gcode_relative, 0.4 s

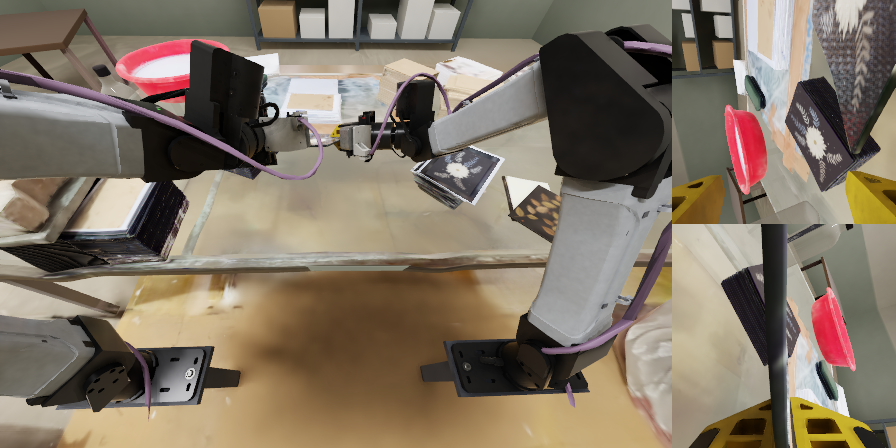R 460 -18 148, 30 93 -22, 43 7 90, 3. L 392 131 208, 90 1 -43, -43 -8 -90, 63. Camera -18 -3 461, 58 -2 -81, -2 -100 1

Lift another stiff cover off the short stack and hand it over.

T1 G91 G1 X-33.2 Y-30.7 Z1.0 A-4.9 B1.5 C-9.7 S0.0
T2 G91 G1 X19.4 Y32.5 Z-7.3 A0.6 B6.6 C-0.6 S71.4
